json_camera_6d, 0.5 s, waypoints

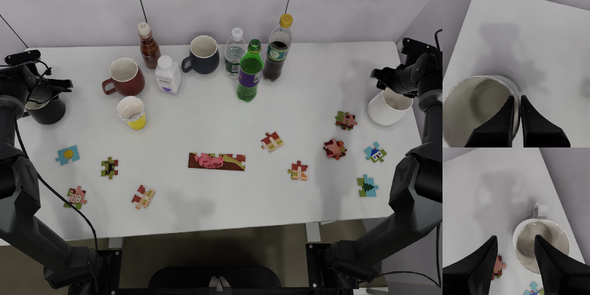R 450 -167 847, 12 -7 99, 94 32 -9, 45. L -463 -148 872, -15 -5 99, 95 -28 13, 8. Camera 848, 2 -35 -94
{"right": {"position": [0.450, -0.167, 0.847], "rotation": [0.315, -0.944, -0.101, 0.941, 0.324, -0.092], "gripper": 0.045}, "left": {"position": [-0.463, -0.148, 0.872], "rotation": [-0.268, -0.959, -0.089, 0.952, -0.278, 0.131], "gripper": 0.008}}

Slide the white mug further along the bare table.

{"right": {"position": [0.448, -0.145, 0.888], "rotation": [0.322, -0.941, -0.108, 0.939, 0.331, -0.087], "gripper": 0.045}, "left": {"position": [-0.465, -0.152, 0.873], "rotation": [-0.265, -0.958, -0.106, 0.952, -0.278, 0.131], "gripper": 0.000}}
